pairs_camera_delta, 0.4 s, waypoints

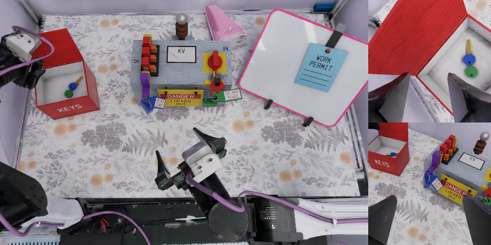R -14 43 556, -52 -79 31, 85 -52 9, 87. L -422 -166 760, 27 -55 79, 78 60 15, 47. Camera 893, 0 -31 -95

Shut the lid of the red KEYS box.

R: position x=+124 y=+37 z=-33 rotation rx=+7.5 ry=-9.2 rz=-3.4 grip=+1 | L: position x=-26 y=-27 z=-48 rotation rx=-2.6 ry=-22.5 rz=+11.3 grip=+1
